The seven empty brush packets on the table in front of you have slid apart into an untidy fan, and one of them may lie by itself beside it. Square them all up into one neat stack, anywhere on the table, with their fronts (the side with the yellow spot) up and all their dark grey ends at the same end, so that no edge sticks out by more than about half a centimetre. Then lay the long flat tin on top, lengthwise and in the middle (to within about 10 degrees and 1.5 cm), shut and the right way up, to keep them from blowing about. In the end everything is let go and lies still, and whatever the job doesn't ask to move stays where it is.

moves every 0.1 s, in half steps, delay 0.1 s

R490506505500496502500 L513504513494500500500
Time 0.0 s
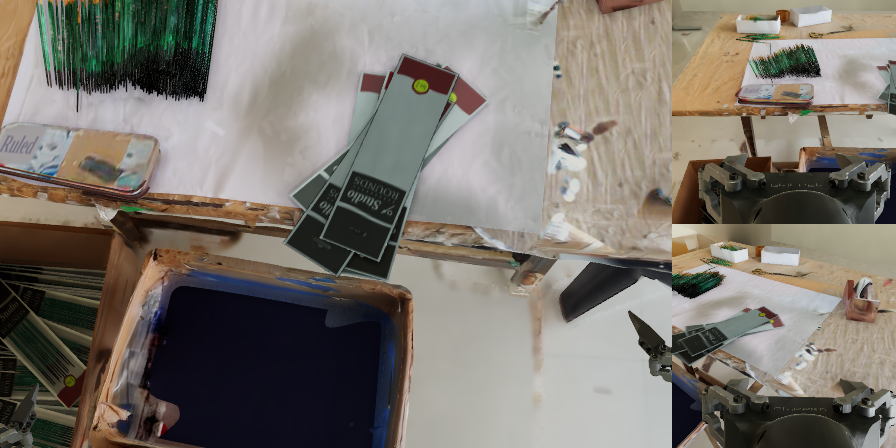C570 R588705309470557577592496539102e600669164 L416710289510560579599501487102e429658144

R481510513498494502500 L525508524488500501500
R458524528498484504500 L559512556476504505500e287430577
R439534540498478504500e577512559 L584522577464508506500e165350678
R425546552498472504500e589516579 L609542583447524511500e139302803
R415552553498468502500 L621558583437534516500e201268917
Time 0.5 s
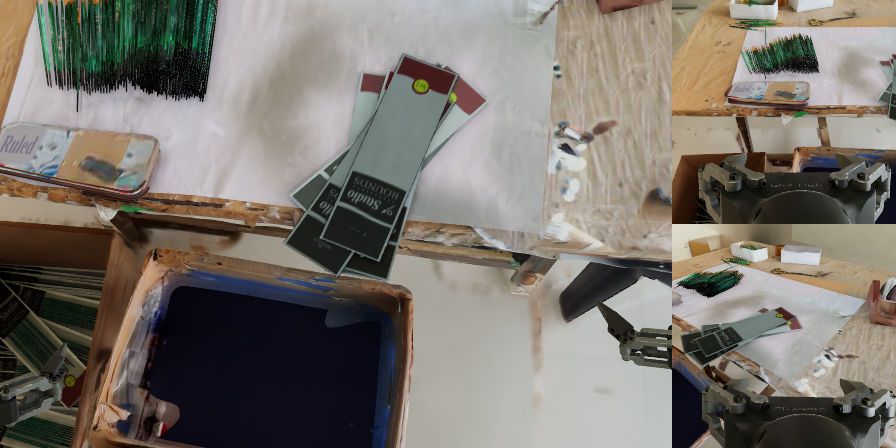C570 R576711316457557570585500552102e610672175 L427711302512571570599498485102e401645167

R412554557500468502500 L611562583436554526500e307212979
R412554559500468502500 L587560581438568536500e435174991
R412554559500468500500e553528623 L567556586443578545500e550190964
R414554559500470498500e541526627 L568546602451584545500e641240923
R416556557498476498500 L581538615461590542500e701312863
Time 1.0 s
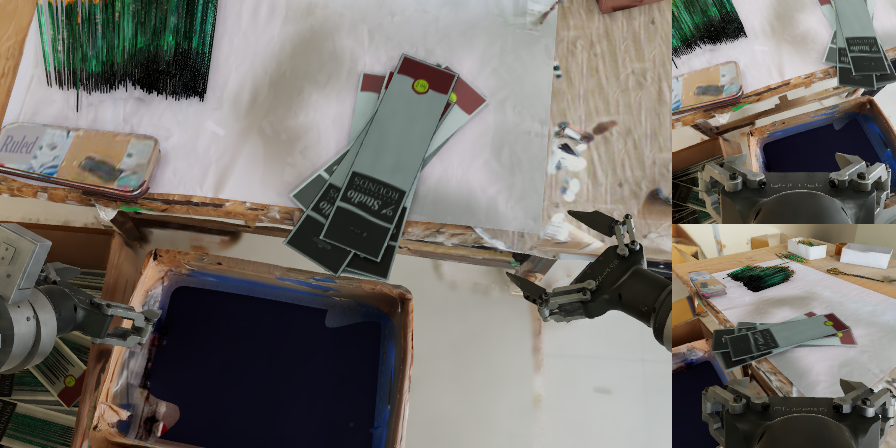C570 R556723329440556557569500572102e622679198 L446720314523590536586498449102e375608230

R414554559500480500500 L595532622470594536500e731382796
R425546552496486496500 L599530622482592529500e721444718
R435540544491492489500 L585526613495580518500e682492639
R456524531483496477500 L570528596500572508500
R473512518476498469500 L569526592502570504500
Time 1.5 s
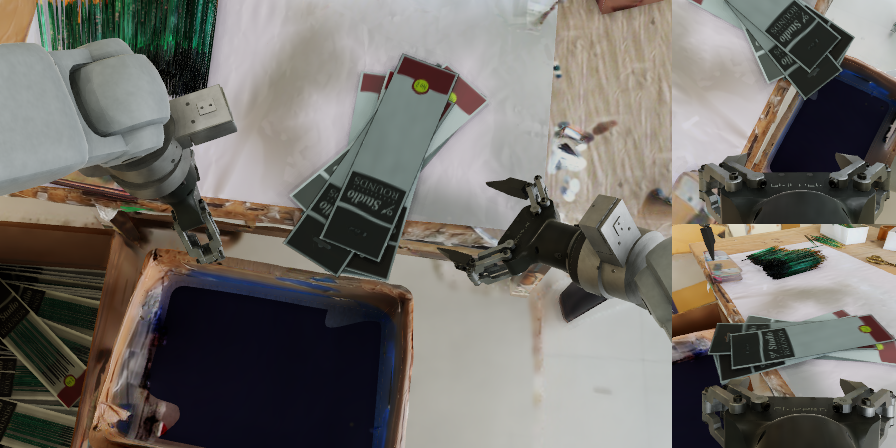C570 R538736340438564545560501580102e622685225 L469728337515599504526500404102e419586287

R485496511474498462500 L571526592502570502500
R524516497465498444500e610180797 L575526593502572500500
R549538483462504440500e546184775 L575526593502572500500e578594543
R583554481460510433500e499196746 L575526593504568500500e574610534
R613568481468516436500e487244688 L566530574502550496500
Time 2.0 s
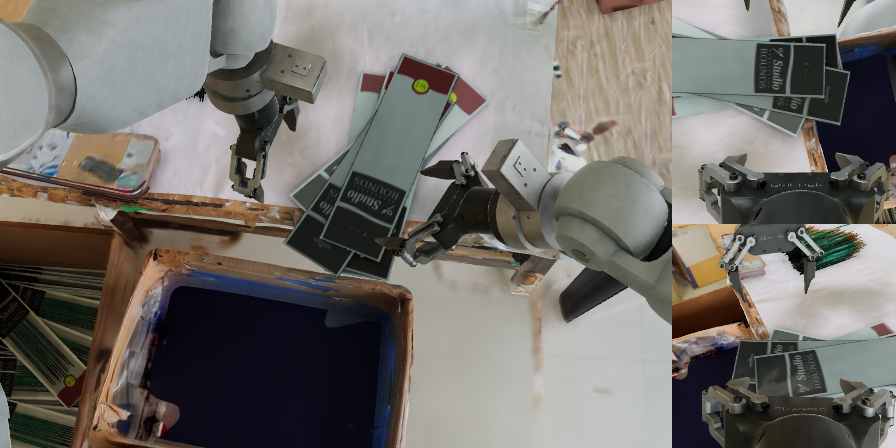C570 R519732340442576530552506585102e633661263 L487735357512599493460499409102e444601301

R625572485478520441500e480296635 L553534555502536498500
R617560493487518453500e481348589 L524530531502516500500
R580538497496510472500e483404551 L513522513
R530512502501500490500 L502510504e490518499
L502506500e490512499
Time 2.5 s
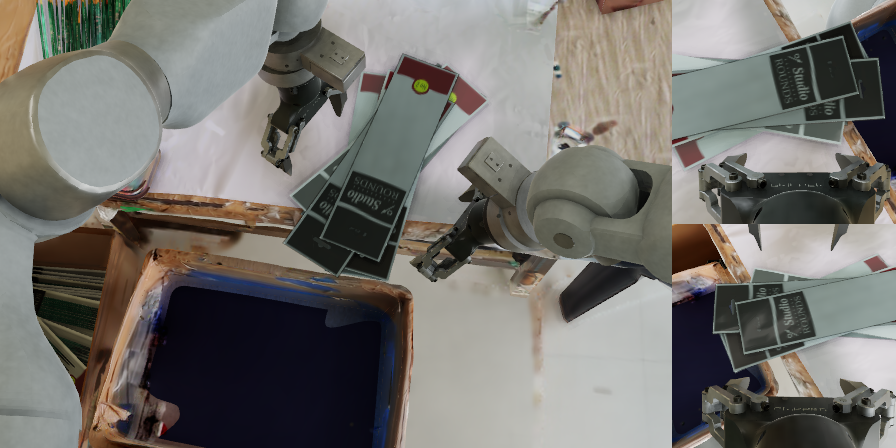C570 R533742336467591524560501580102e631631285 L496742365511599492440500420102e455617304

hold
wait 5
R500504500 L500504500
R500508500 L500508500
R498512500 L500512500
R498512498e483472523 L502508500
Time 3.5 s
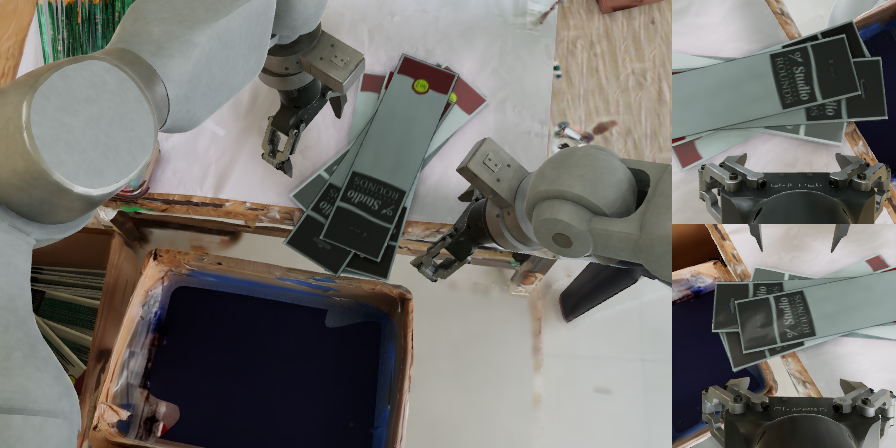C570 R532743337467591524559501581102e630630287 L496743365511599491441500419102e454619304

R498512498e478466527 L504508500
R504508506 L504510502502504500500e492520500
R502512504 L502514500e490524499
R498508502 L506508496
R498510498500502500500e481478519 L502506500
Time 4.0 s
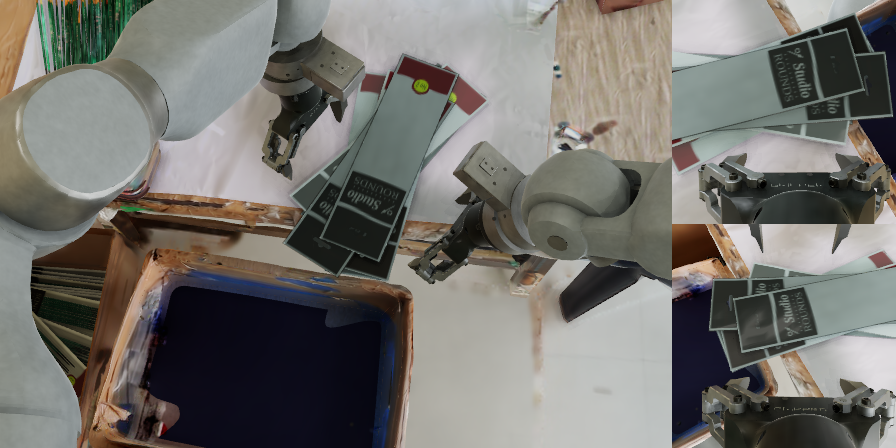C570 R532745337467591524559501581102e627627290 L496746366511599492440500420102e453623303

R498512498e479474523 L502508502
R502512502 L502512500
R502508502 L504510500
R500508502 L504508500
R498512500e483488515 L504510500
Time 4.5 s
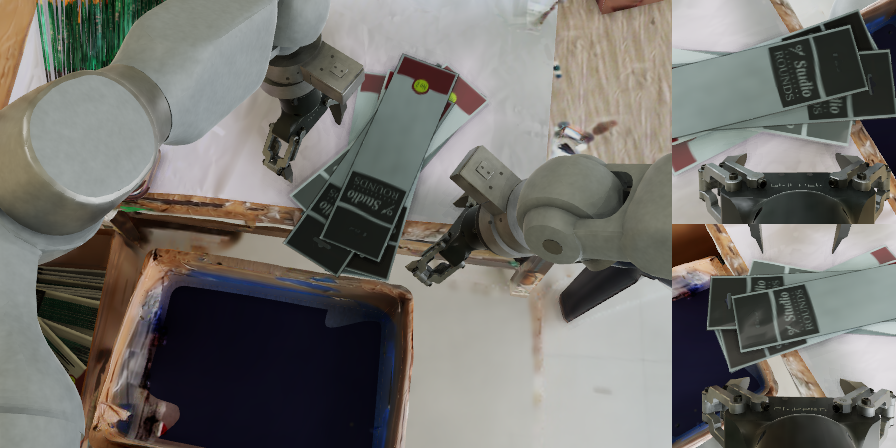C570 R532748337467591524560501580102e624624293 L496748366511599492440500420102e453625303

R498514500e479486519 L504512500e500522498
R500508502 L502510498e498520498
R500508502 L504508498
R498510502 L502508500
R498512500e485496511 L504510498
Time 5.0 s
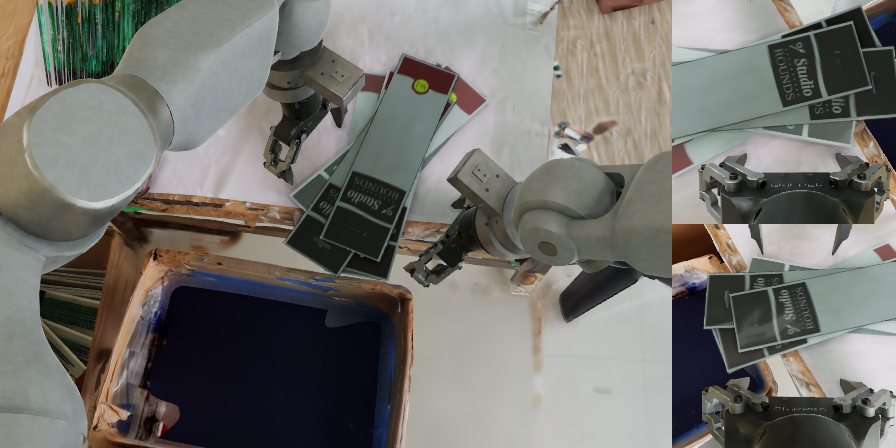C570 R531750337467591524560501580102e621622296 L496751366511599492440500420102e453628303

R498514498e483494513 L506510498
R500500500 L500500500
R500500500
hold
hold
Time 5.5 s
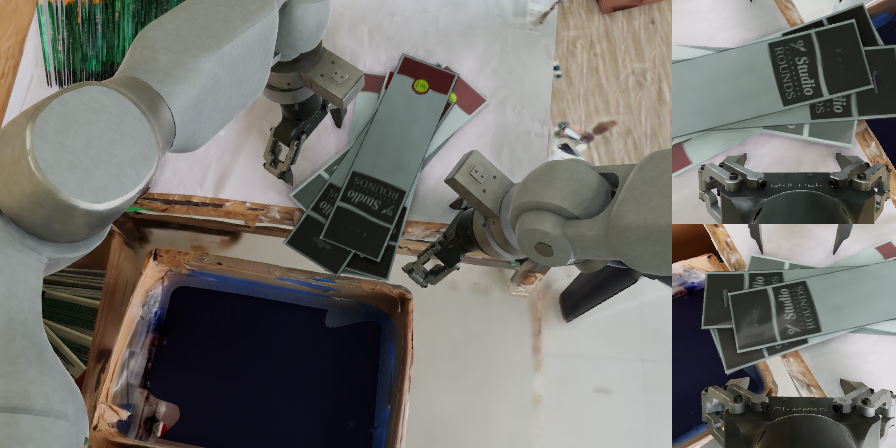C570 R531751338467591524560501580102e619621298 L496751366511599492440500420102e453628303

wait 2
R498500500 L502500498
R494504504
R490506507 L504500496
R490506505 L508500494
R492504504 L508500494
R490506503 L508498494
R490510505e479498515 L510498495
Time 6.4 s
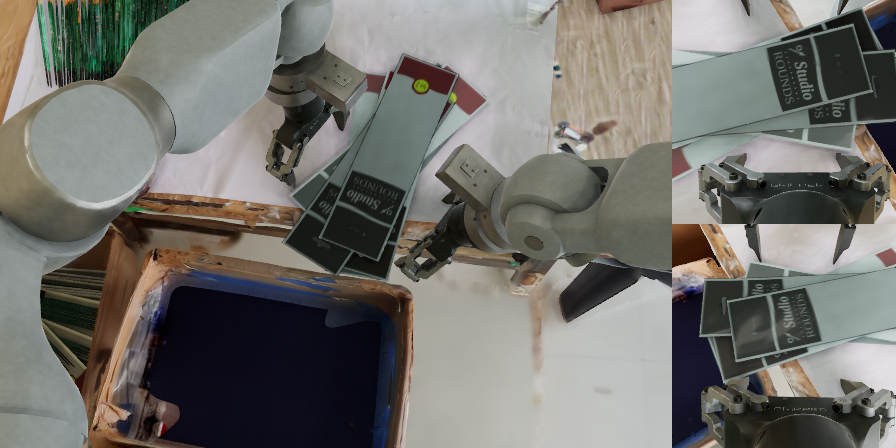C570 R528751340467591524560500580103e616622299 L498751365511599492440500420102e453628303

R490508503e479494513 L510500495
R496506502 L510500495
R496508502e485496509 L512500493
R492504504 L512500493
R494506504 L512500493e498508500
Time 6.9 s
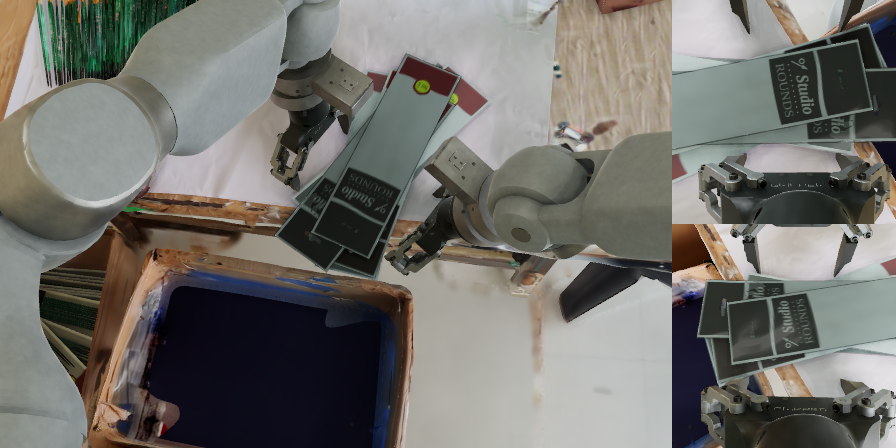C570 R525751342467591524560501580103e613621301 L499751364511599492440500420102e453627303

R492506504 L514500493e496508500
R492504504 L515502491
R494504502 L510502493
R492502504 L510502493
R492502504 L513500491
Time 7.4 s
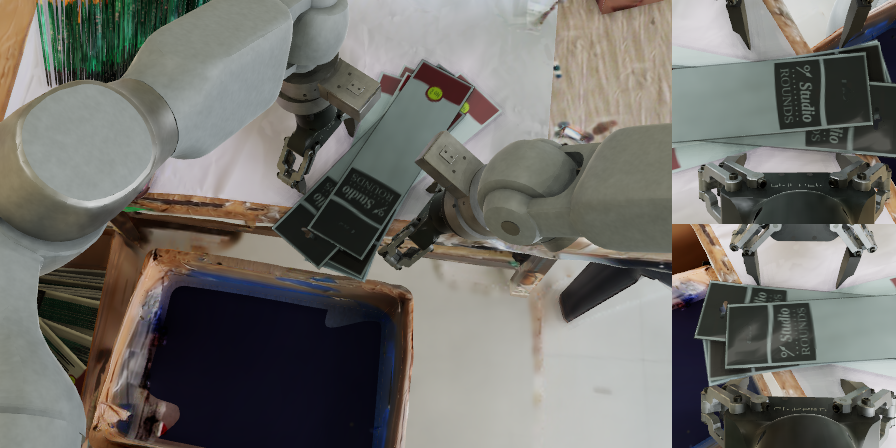C570 R523751343467591524560500580103e611621303 L501751363511599492440500420102e453628303

R490504505e481494511 L515500489
R490504505e481494511 L515502491
R492504506 L513500491
R494504506 L515500491
R492502506 L517500489
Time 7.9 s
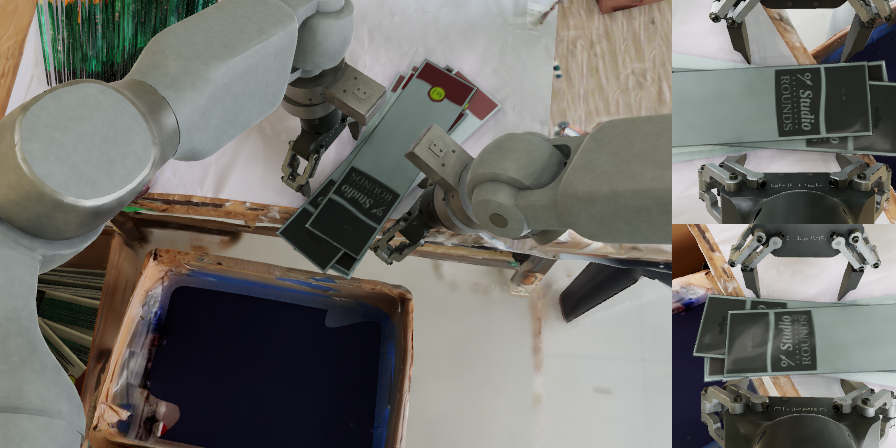C570 R521751345467591524560501580103e608620304 L502751361511599493440500420102e453627303

R496502504 L512498493
R496500504 L514500493
R492500506 L514500493
R494500506 L514500493
R494498504e488490507 L514498493
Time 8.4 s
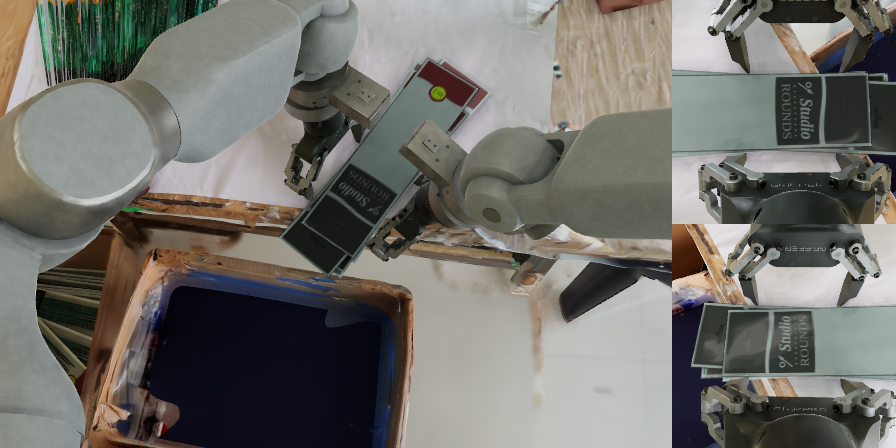C570 R519751346467592523560501580103e606620305 L503751361510599493440500420102e453627303

R494498504e488488507 L514498493
R496498504 L514500495e500510498
R498498504 L512500495e500510498
R498498502 L512502495
R498498502 L510502495
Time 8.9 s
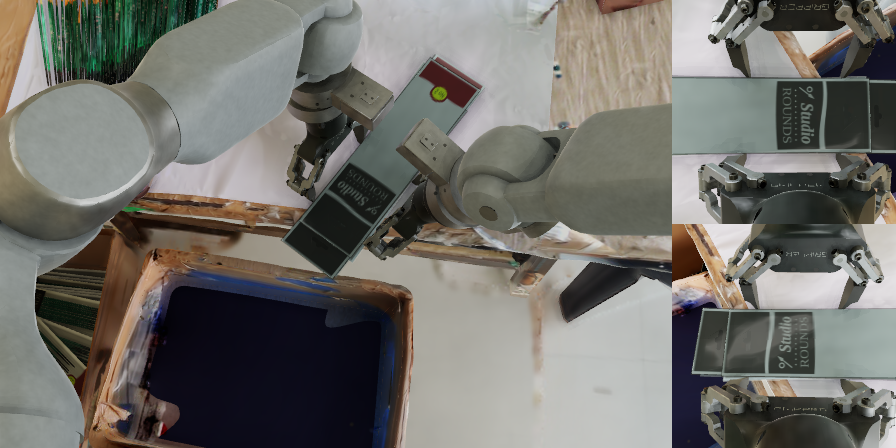C570 R519751346467592523560501580103e605619306 L503751360510599493440500420102e452627303

R500500500 L500500500
hold
R500498500
hold
hold
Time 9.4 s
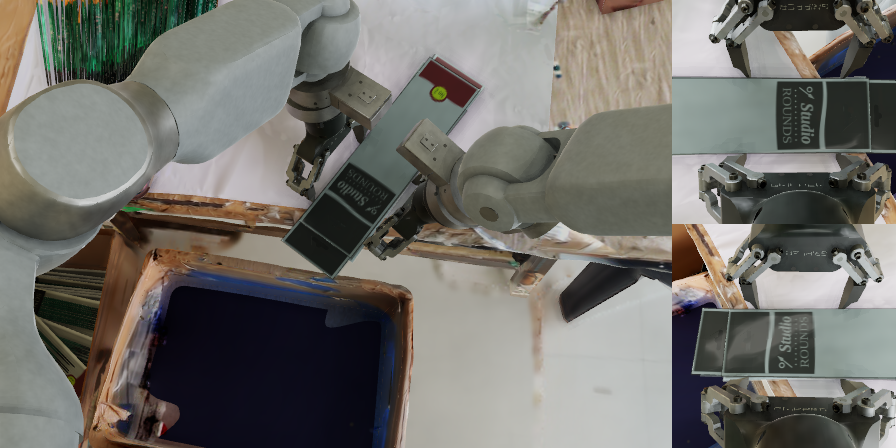C570 R519751346467591524560501580103e605619306 L503751360511599492440500420102e452627303

hold
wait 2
R504498496 L496498504
R508496494 L492496508
R517482491 L483482513502498502500
R521468489 L477466517
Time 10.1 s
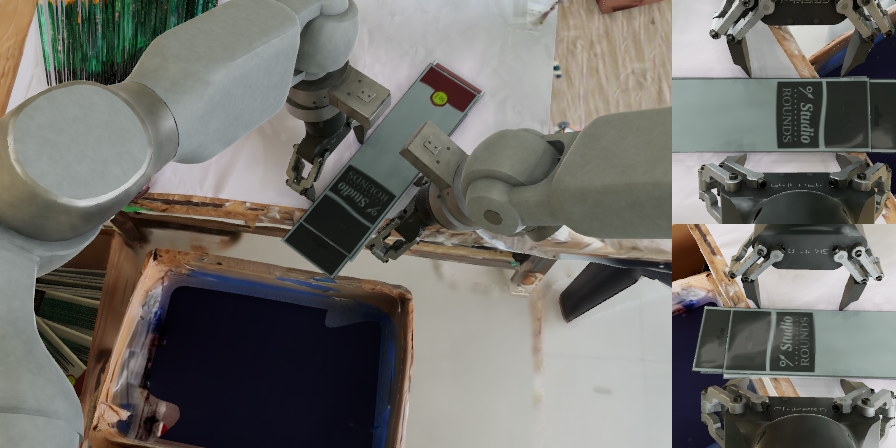C570 R520750345467591524560501580103e606618305 L503750360511599492440500420102e449626303

R523468511496500500500 L476460499502478500491
R524474535494500502500 L477466477500458498491
R532486572496502504500 L477482445496442496478
R535494586496504504500 L482488431498430492483
R539500592494504504500 L481492421498428492473
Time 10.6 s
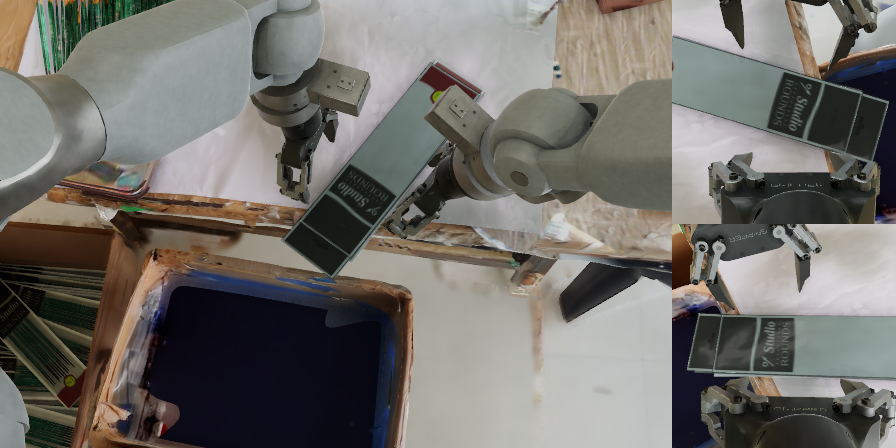C570 R526744354464591519559507580103e608614304 L496744355517599499480502402081e435620300

R533500588494502504500 L483492417496428492482
R537502590494502504500 L493498417498428492470e430476470
R535502588494502504500 L491504419498428494478e465442482
R537502592496502504500 L481504423502426498466
R535502590494502504500 L469510420502418500477e444498469
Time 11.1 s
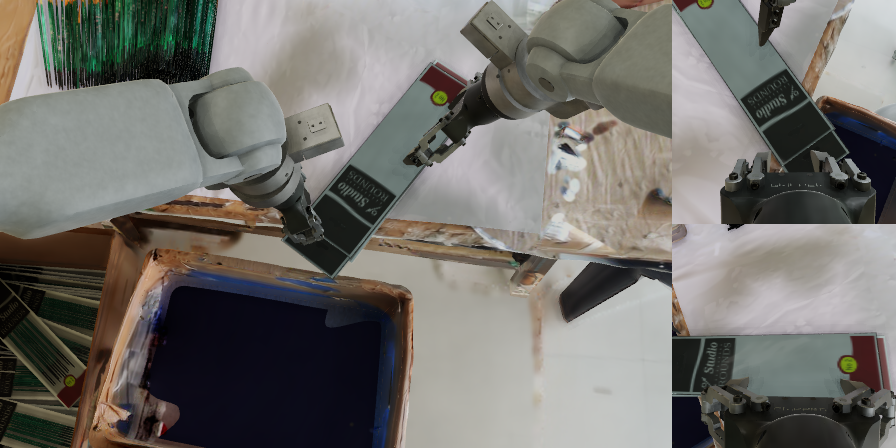C570 R532743374459590512558516580103e602618307 L495743340522597513544502410039e416618293

R535504584494504502500 L475516412500424498470
R533506580496504502500 L487514417500430496481
R523516551 L495518442500458496489e496498498
R514526529 L502520472500488498500e525472518
R504528506 L494516500
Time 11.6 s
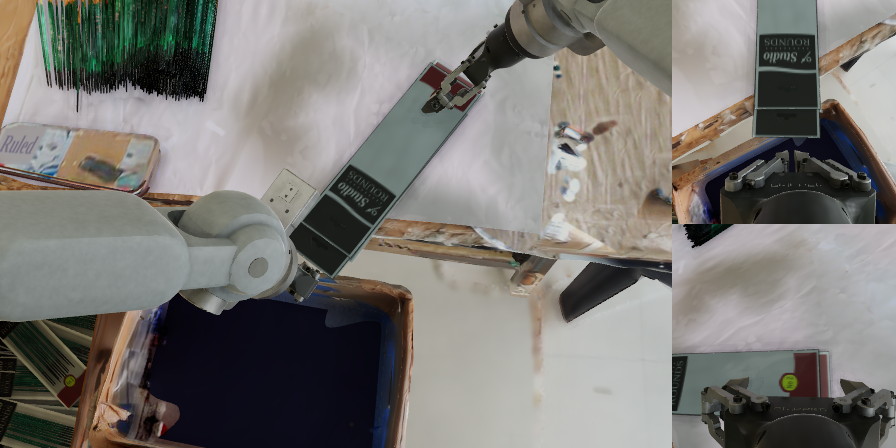C570 R538746388457590510559520578103e593625311 L492747325517596523580500440008e409619289

R500524498 L492516504
R498516496 L499510510e533474518
R496510494 L503508512e543464525
R494506494 L505500524
R492502492 L505500524
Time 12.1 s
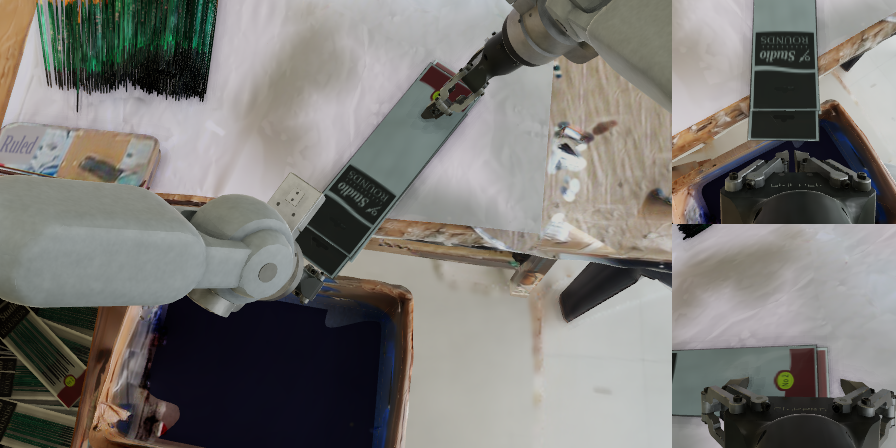C570 R538749388457590510559519578103e592628311 L493749326517596522580500440008e416614293

R493502490 L507500524e535478516
R493502488 L511500523e541474518
R493502490 L506498528
R495502490e494490502 L504500526
R495502490e494490504 L507500524
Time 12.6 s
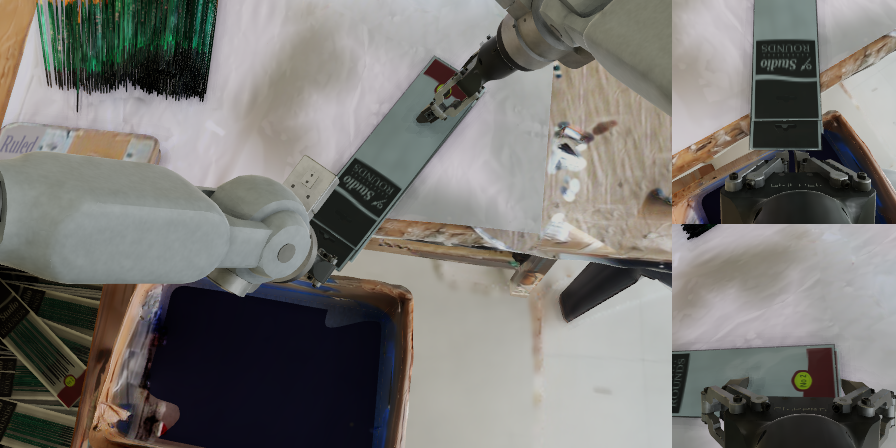C570 R536749386456589510559520578103e592627311 L497750332516596523580500440008e423611296

R495504488 L511498525e529490510
R493502488 L513498523e531488512
R493502488 L508498529
R495502490 L503500524
R496502492 L501500518
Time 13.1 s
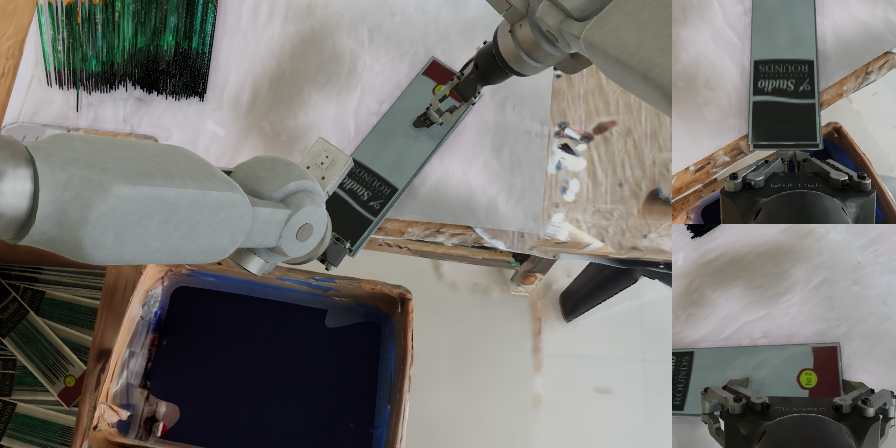C570 R535749385457590510559519578103e592625311 L500750336516596523580500440008e428610298

R496502494 L501500510
R496502494 L502496508
R496502494 L500496508
R496502494 L500496508
R496502494 L500496508
R496502494 L500496508
R496502494 L500496508
R496502496 L500496508
R498502498 L500496506
R500500500 L500496504
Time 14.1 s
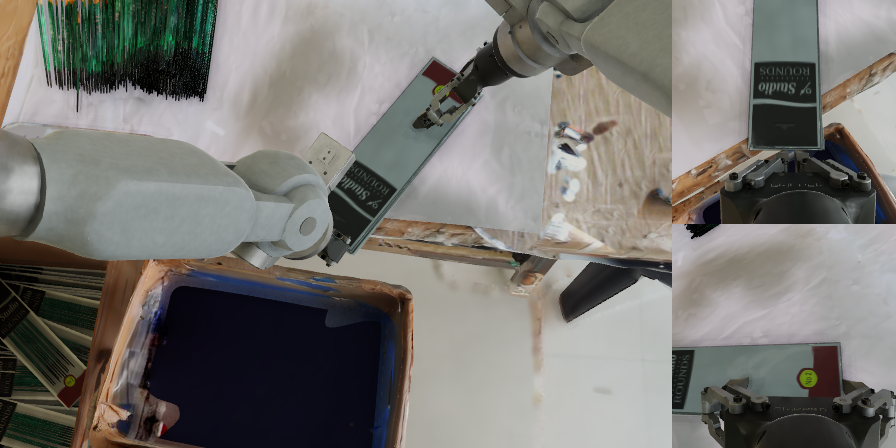C570 R535749384457590511559519578103e592625311 L500750336516596522580501440008e429611298

R506500506 L498498500
R509498513 L498498496
R511492517 L495500490
R513484519 L491500485
R513476519502498498500 L491500481
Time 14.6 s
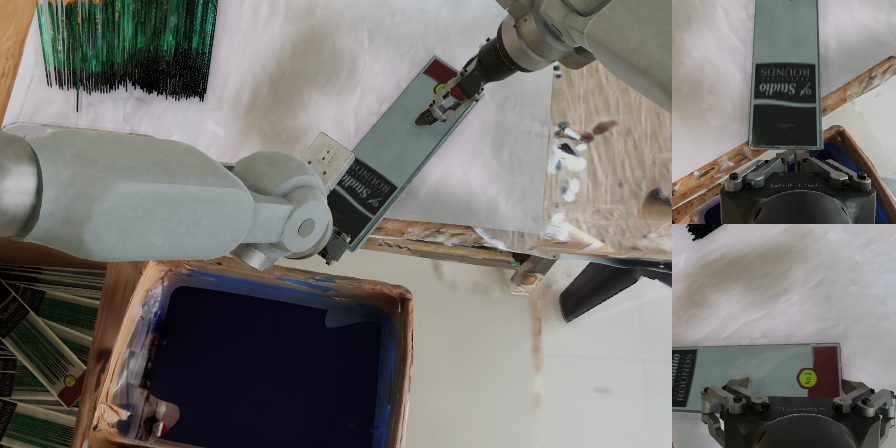C570 R536748385456590509559521578103e591625311 L500749337516596523580501440008e428610298

R511466519504494496500 L489500479
R505472512509474490500 L489496479498500502540
R498482502511456487500 L489492481498500502540e496482496
R494494500513442483500 L491484481498500500540
R498498500515434481500 L491482483498500500540
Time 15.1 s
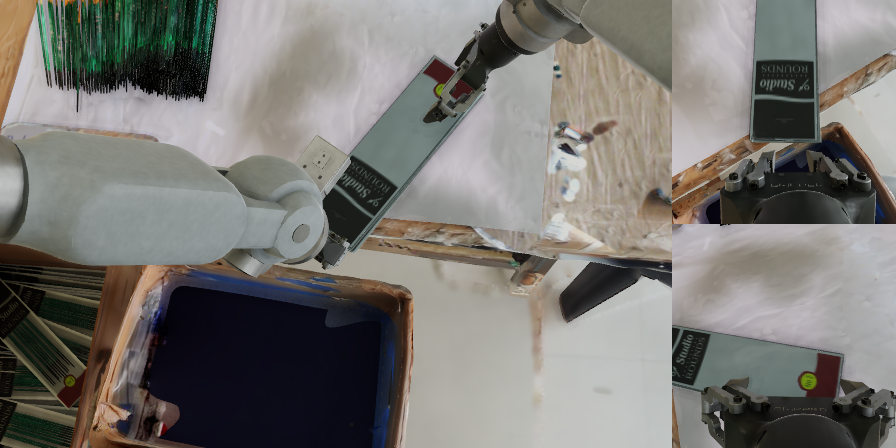C570 R536744384462592501534513593103e585622313 L499746335516596524580502440049e427607297

R496498502515432481500 L500486494498500500540
R494498500515432479500 L508488506500500498540
R494498502515432479500e462504504 L522494527506500494525
R490496497513430481500e470502502 L531500544510500493512
R482496497513432485500 L539508552511500491500
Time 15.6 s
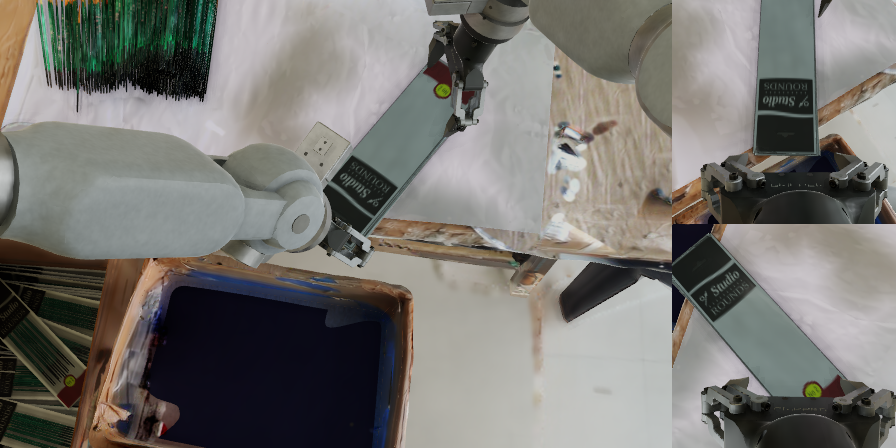C570 R535744381481598493472501596103e573621315 L503742341520594529580501440102e427607297

R484500493513432483500 L543512557511500491500
R486498493513432483500 L535512552511500491500
R488498493513432483500e484480501 L531512544508500492500e508536506
R492498496511450487500e502490500 L516512527506498496500e502530502
R482496495506470494500 L511510513
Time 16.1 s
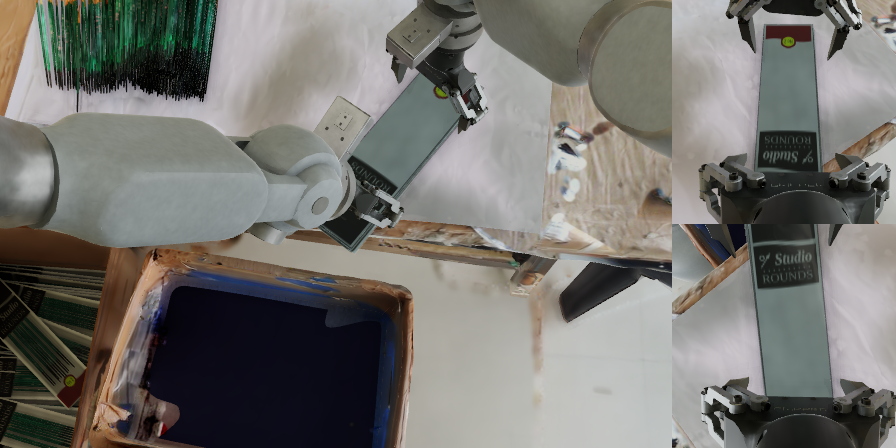C570 R532745379500600498424501565103e566618315 L512743355527588538580501440102e431612299

R496496502504486498500 L504508500
R498494506 L500508496
R502496506 L497510490
R504496508 L497510488
R504496508 L497510486
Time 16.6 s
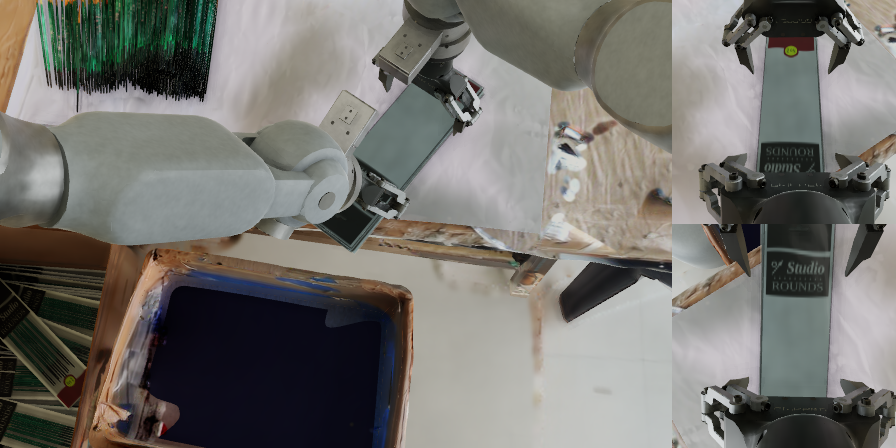C570 R531745378501600499420501560103e566617315 L513743357527588539580502440102e432614300

R503496510 L497510486
R504496508 L499506490
R502498506 L498504494
L498504496
L498502496
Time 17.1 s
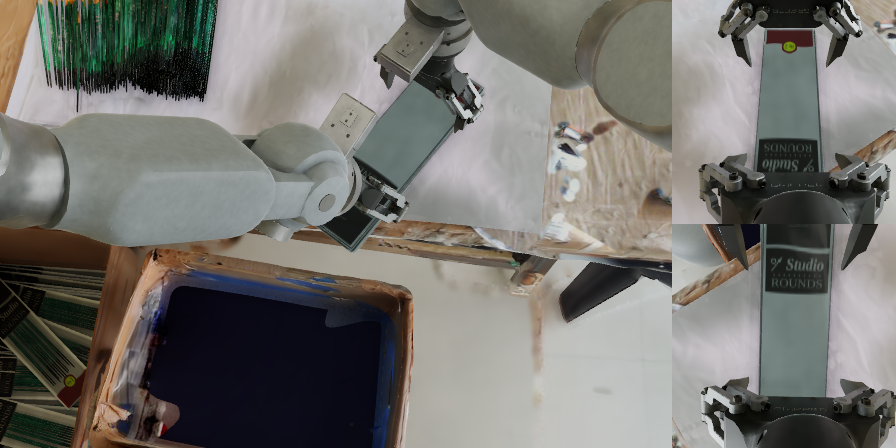C570 R531744379501600500420501560103e566617315 L513744355527588538580501440102e432614300

hold
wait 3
R502504500 L496504500
R506510502 L494510498
R506520502 L492518498
R506526502e510540499 L492524498
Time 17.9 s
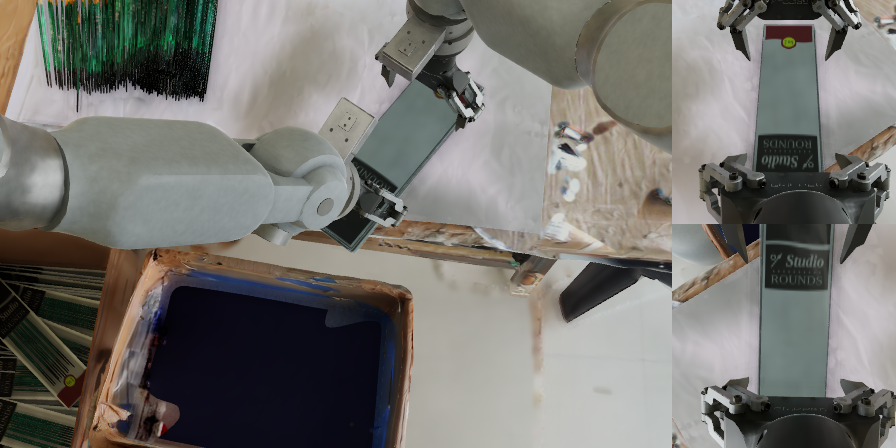C570 R532745380500600500420500560103e566618315 L513745354527589538580501440102e431615300

R502526500e512542499 L494524502
R496526498 L496522502
R500518500 L500516502
R500514500 L500512502
R498506502 L500504500
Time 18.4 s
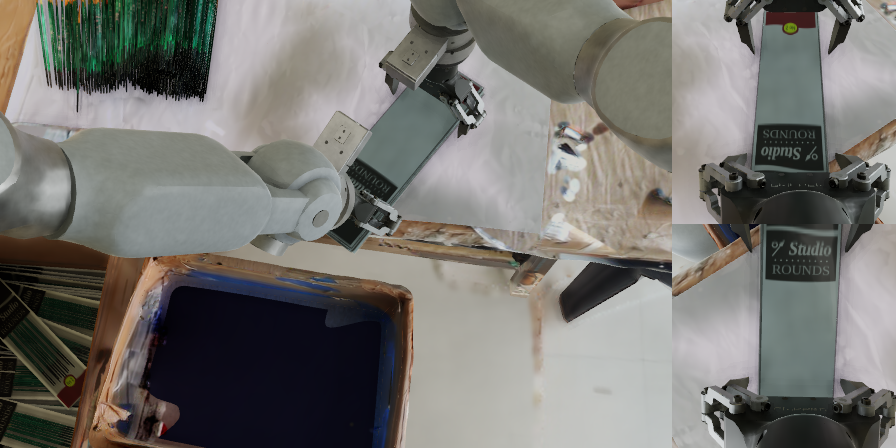C570 R533751380501600500420501561103e568625315 L511750354527589538580501440102e432618300

R500504502e508522498 L498502498
R502500504500500500486e512522499 L496502496500500498489
R498502502498502502486 L494500496500500498489
R502500502498502500480 L494502498500500500481
R500504500500500500487 L490504499502500502486e504492500
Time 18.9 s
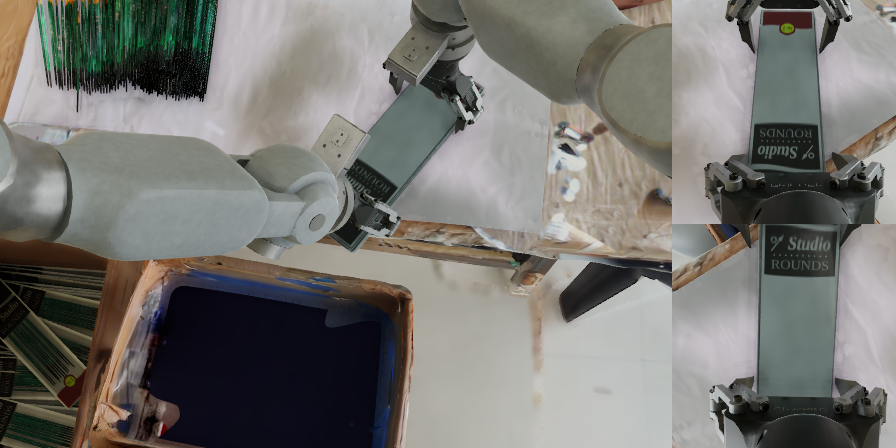C570 R534750382501600500420501561088e569628314 L512750353529588538580500440091e431618300

R498506498500500500487 L488504499502500502487e504490500
R498506496500500500492e510516499 L486504495500500502492
R498506494498500500494e514516497 L486506495498500502495
R498506492 L488506495
R498506492 L490506497
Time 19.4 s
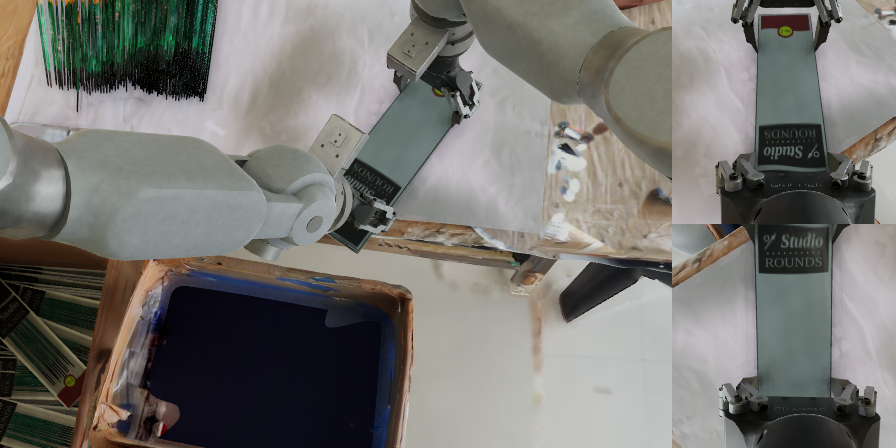C570 R534750383501600500420501560080e570629314 L512749353529588538580500440080e431617300

R498506492 L490506497
R500506492500500502506 L490506497
R500506492 L490506497
R500506492 L492506498
R500506494 L492506498
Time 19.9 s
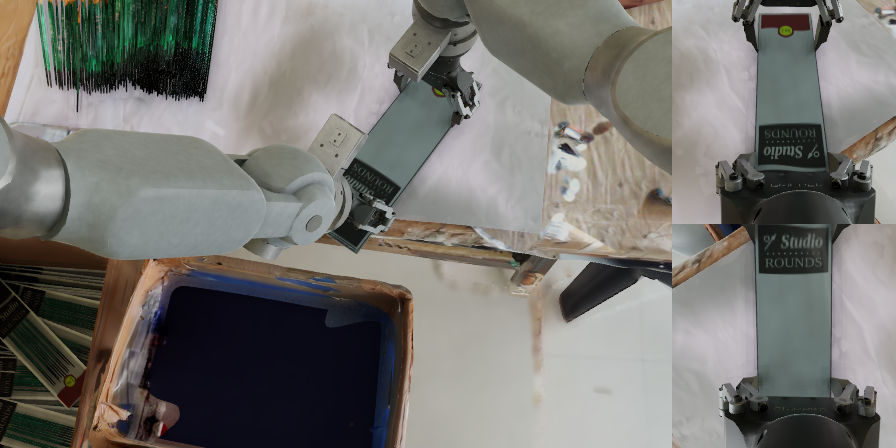C570 R534750383500600501420500560080e571629314 L512749353529588538580500440080e431616300

R500506494 L490506497
R500506492 L492506498
R500506494498502500500 L492504500
R500504498498504500500 L492504502500504502500
R500502498498514498500 L485502509500512502500
R500502500498520498500 L479502517500520502500
R498502500500524500500 L472502524500524502507
R498502500502528502500e516516497 L470502528500526502500
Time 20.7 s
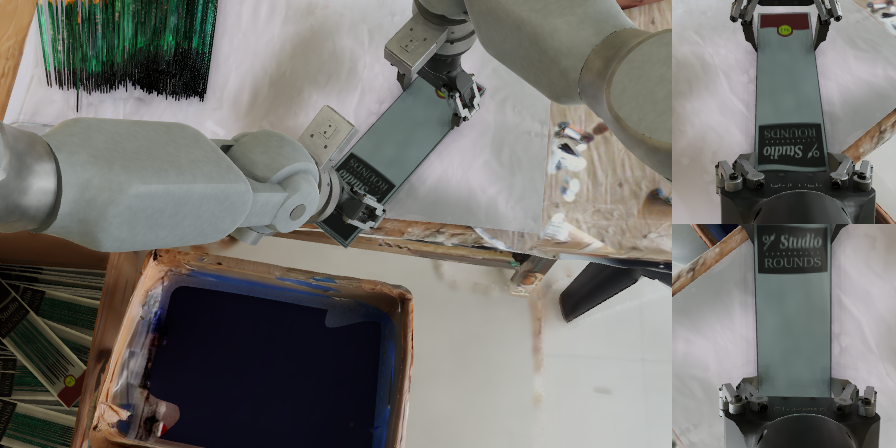C570 R535750383502600499429502570080e571631314 L509749356533588534571500430081e431615299

R496502498500528502500e518518497 L470502530500528502500
R494502496498528502500 L470502530500528502500
R496502498500528502500 L472502532500526502500
R498502500500526500500 L476502535502524502500
R498502500500520500500 L484502527502518500500e502514502
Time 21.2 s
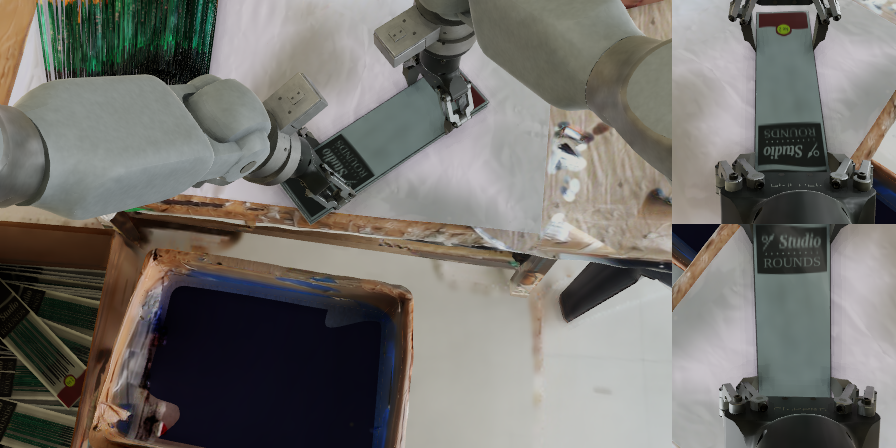C570 R534750382501600499448501586080e573633313 L503749362540588524551500414081e431614300

R498502498500512500500e508512496 L489502519500512500500e498514500
Re510510497 L495502510
R498502498 L498502506
L498502504
L498502504
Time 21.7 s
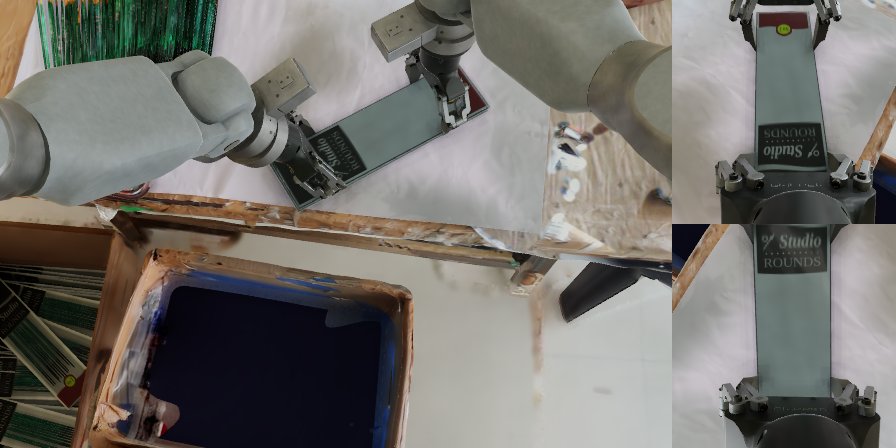C570 R534750382501600499453501588080e573634313 L502749364541588522547500412081e432615300

L500502504
L500502504
L500502504
L500502504
R500500498500500500522 L500502502502498500522
R500500498500500500522 L500502502502498500522
R500496500500500500517 L502498496500500500517
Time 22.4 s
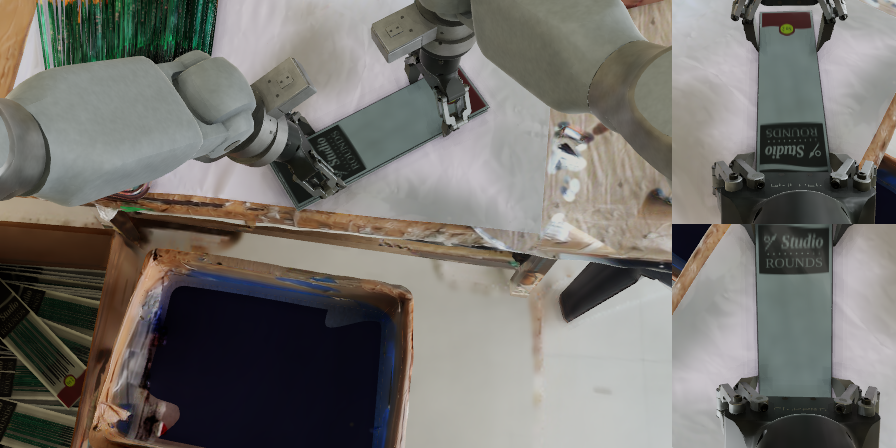C570 R534750381501600499453501588096e574634313 L501750365541588523547501412098e431614300

R502490506502502500505 L504490498500500500505
R506470508 L500470498
R509452511 L496452500502496500500
R521438511500508508500 L476448503504480500500
R533438510499516512500e565476492 L464454498504466502500e441472474
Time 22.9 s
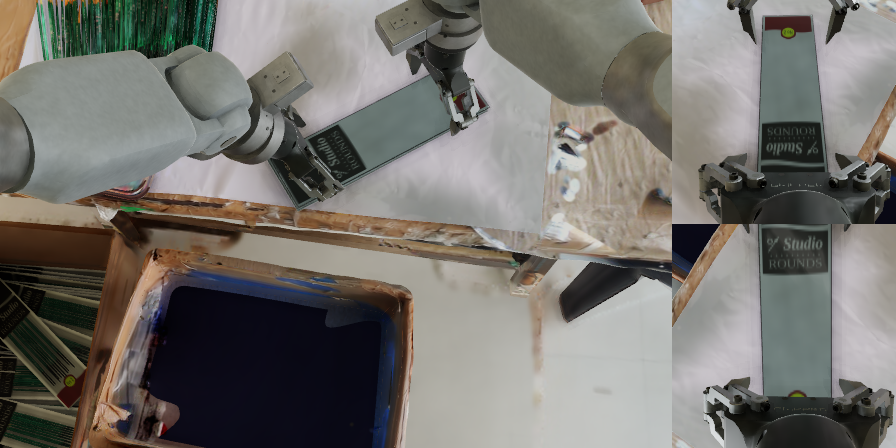C570 R536745382500600499454501589100e578632313 L499744365539589525551502414102e429611298

R553444511499524516500e583484485 L444472493506448504500e436488472
R554452505497526520500 L442480495508438504500
R560456506497528520500 L437488486504436504500
R560456506497530520500 L436486492506436502500
R560456506499530522500 L434488496504436502500
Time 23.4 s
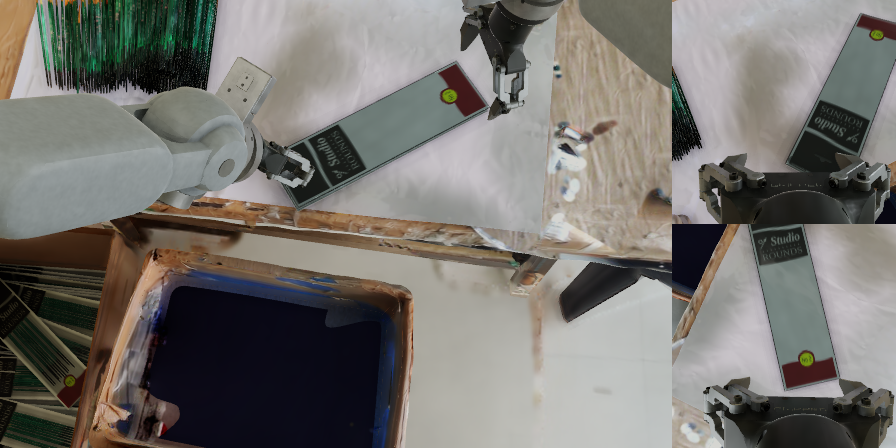C570 R548734383484599497475499597100e596628309 L481739365516588544587509452102e416609293

R562456506499528520500 L430490494502434500500
R564456508497528520500 L428486502502434500500
R560454508497528520500 L424488499500432500500
R558458509499528518500 L424486503502432498500
R554462505499526518500 L419484507504432500500
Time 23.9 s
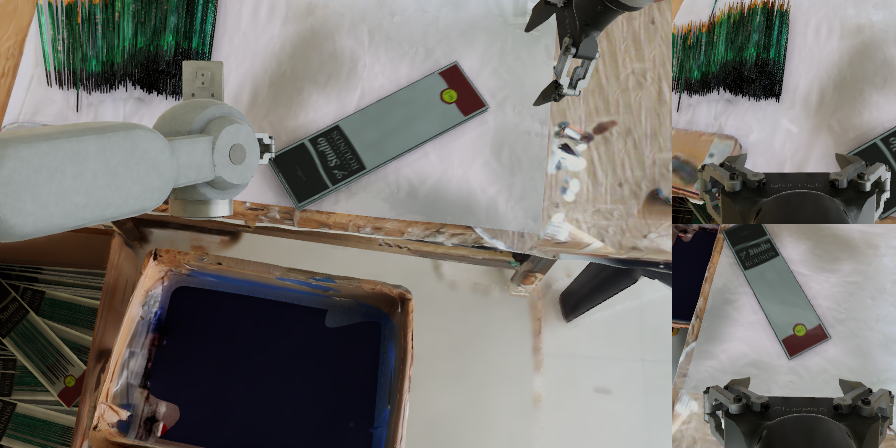C570 R565723383465594501503500600100e613626301 L460736364484588545598510516102e412613291

R534474504499516512500 L416486505502432500500
R522486503500508506500 L420486505502432500500
R504492502 L417486507502430500500
R504494502 L417486507502430500500e494542496
R502496502 L417484507502430500500e494546496
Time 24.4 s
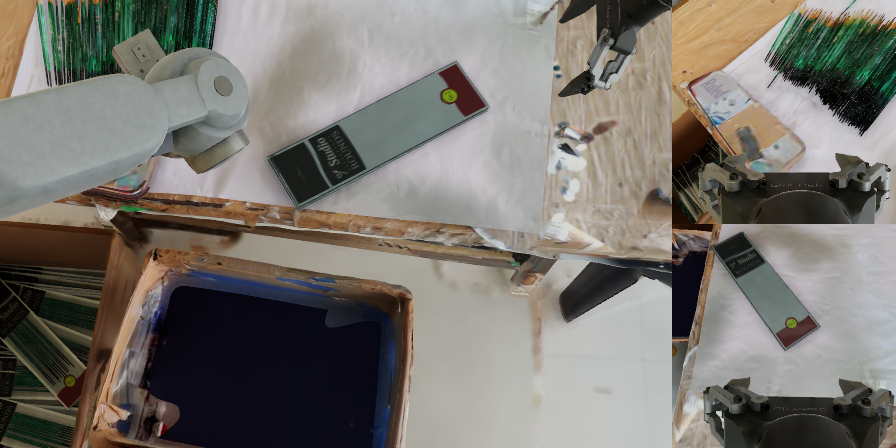C570 R569720383460591503510501599100e619626297 L441734364462587530574510566102e412617291

R500496502 L416490503502428498500
R500496502 L416488505502430500500
R500496502 L420490505502432500500
R500496502 L438506504502448500500e512542503
R500496502 L454520503502462500500e512548501
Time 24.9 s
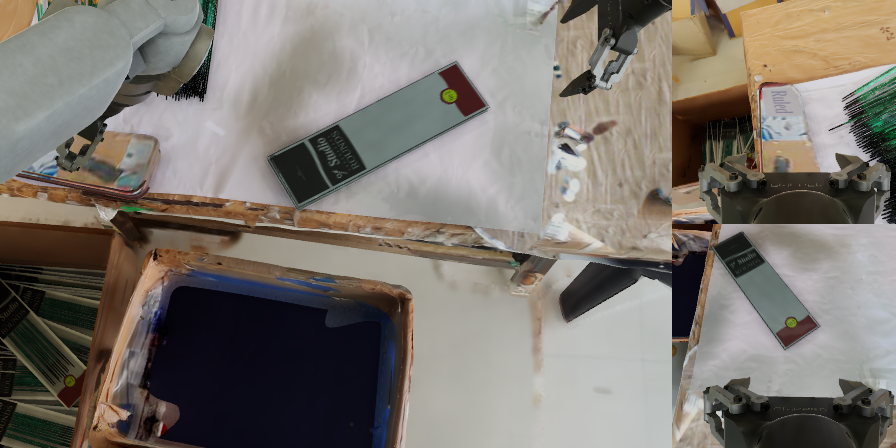C570 R570720383460591503510501599100e619626297 L421732365451587504525509596102e414626291

R500498502 L482530497500480498500
R500498502 L496522502500492500500
L502510500
L504502500
hold
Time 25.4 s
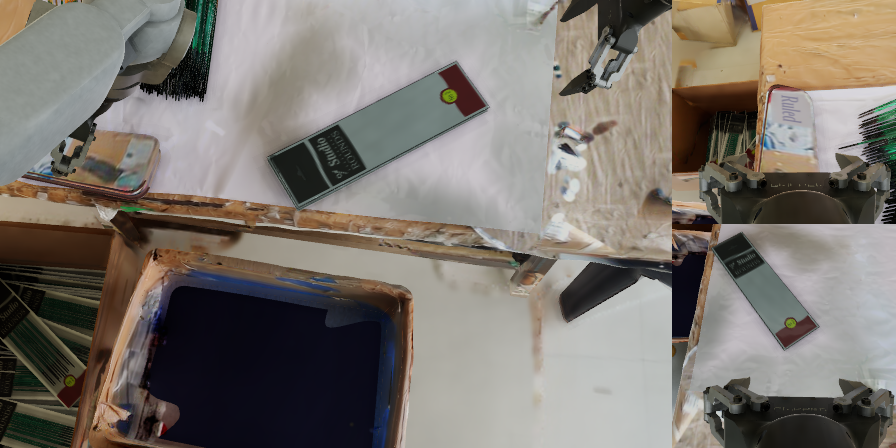C570 R570720384460591503510501599100e619626297 L417737365451587498513509599102e416633292

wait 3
L502506500
L502516498500502498500
L500530498
L498538496
L498538498
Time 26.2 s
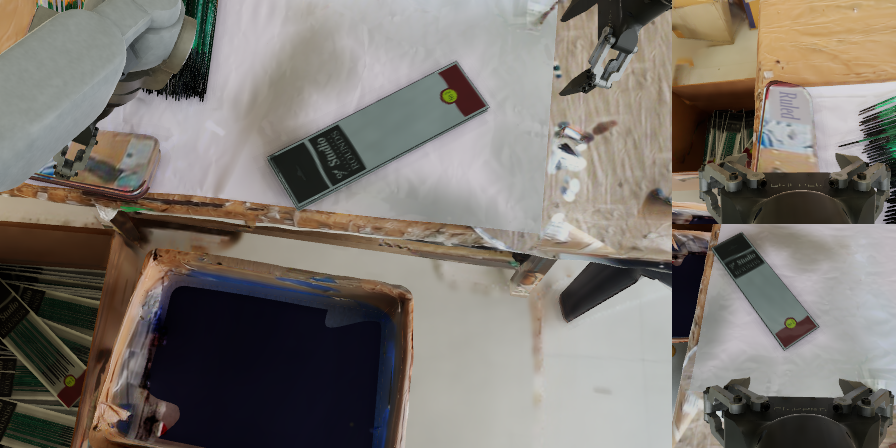C570 R570720384460591503510501599100e619626297 L417742365451587499514509599102e416635292

L500536498e514518503
L498524498500500500492
L496514498500500502492
L498506500500500502472
L500502500500500500477
